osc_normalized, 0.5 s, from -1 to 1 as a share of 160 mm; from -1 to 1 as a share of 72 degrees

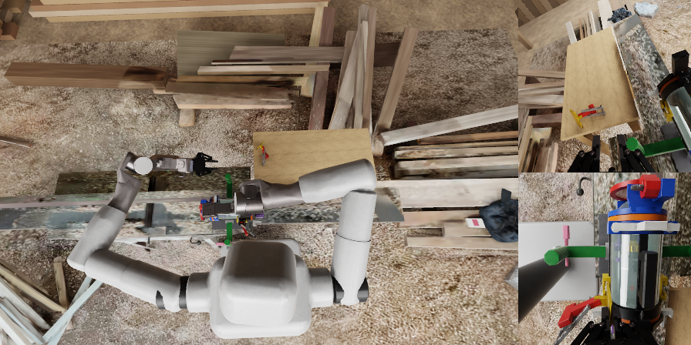R 246 69 261, 0 17 -99, 100 -1 0, 4. L 438 162 322, 9 -87 -48, -93 10 -36, 20. Camera 55 -8 1349, 32 0 -95, -3 -100 -1

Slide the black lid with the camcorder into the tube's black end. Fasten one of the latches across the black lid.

[-0.005, 0.001, -0.057, 0.001, 0.001, 0.000, 1.00, 0.000, 0.000, 0.000, 0.000, 0.000, 0.000, 0.41]
